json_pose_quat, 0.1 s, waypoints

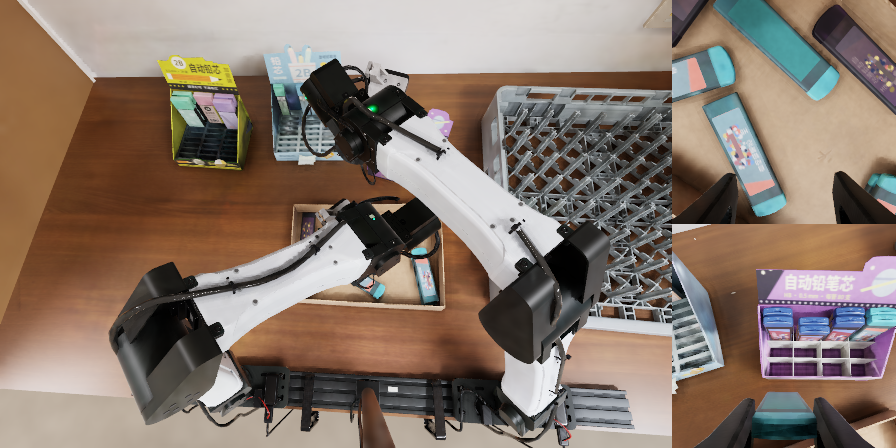R 426 -6 218, 62 -17 -76, -29 -96 -2, 30. L 240 21 101, 28 11 -95, 63 -77 10, 44. Camera 40 10 750, 37 9 -93, 5 -100 -7
{"right": {"position": [0.426, -0.006, 0.218], "rotation": [0.040, 0.928, -0.143, 0.342], "gripper": 0.030}, "left": {"position": [0.240, 0.021, 0.101], "rotation": [0.003, -0.928, -0.339, -0.152], "gripper": 0.044}}

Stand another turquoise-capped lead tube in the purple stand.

{"right": {"position": [0.429, -0.006, 0.219], "rotation": [0.043, 0.926, -0.150, 0.344], "gripper": 0.020}, "left": {"position": [0.229, 0.030, 0.082], "rotation": [0.007, -0.885, -0.463, -0.043], "gripper": 0.043}}
